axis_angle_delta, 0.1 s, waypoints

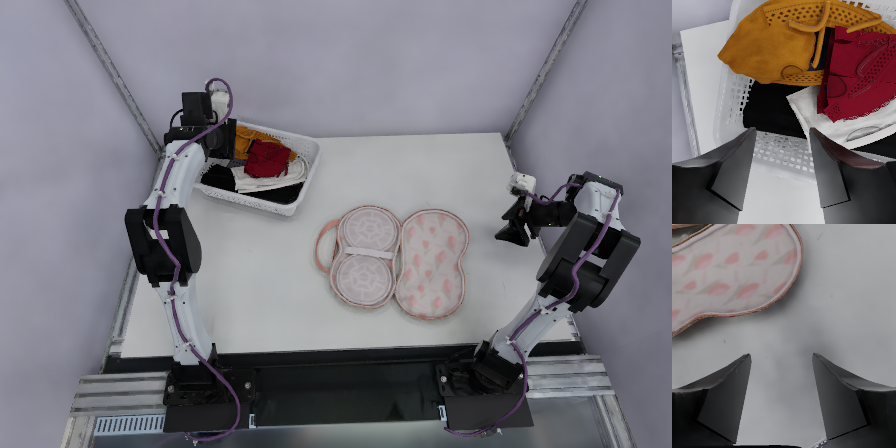R 338 -406 121, 40 68 -62, 86 -51 -1, 60. L 566 308 184, 74 0 -68, -13 -98 -13, 49. Camera -163 19 953, 53 -1 -85, -3 -100 -1

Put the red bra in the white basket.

right position: 0.0 0.0 -0.1; rotation: -0.32 0.86 -0.40 0.6
left position: -5.0 2.0 3.7; rotation: 0.68 0.70 0.23 2.4; gripper: 5.0
